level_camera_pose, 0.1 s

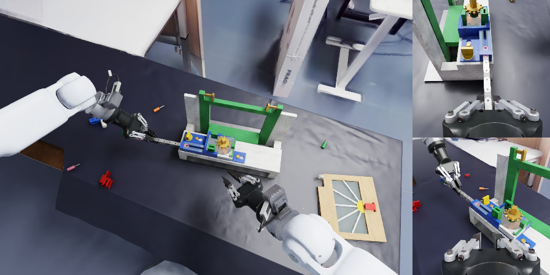R 59 723 232, -49 58 66, 80 -1 60, 22. L -174 805 385, 62 77 -14, -22 0 -98, 12. Camera 898, 0 90 44, 100 0 0
R515681308451558566580499560022 L456701346562577486478500402012

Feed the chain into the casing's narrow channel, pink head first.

R515681308451558566580499560023 L458701346562577486478500402000
